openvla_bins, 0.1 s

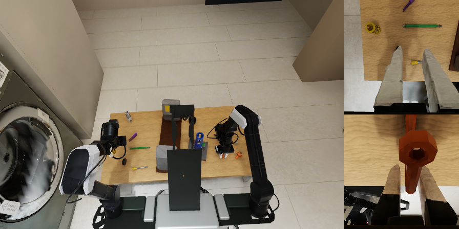R 314 260 1196, 4 76 64, 100 -7 2, 21. L -274 127 999, -1 -3 100, 100 -6 0, 25. Camera 1439, -3 -56 -83

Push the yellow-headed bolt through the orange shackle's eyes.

128 122 123 128 128 128 55 128 128 128 128 128 128 62
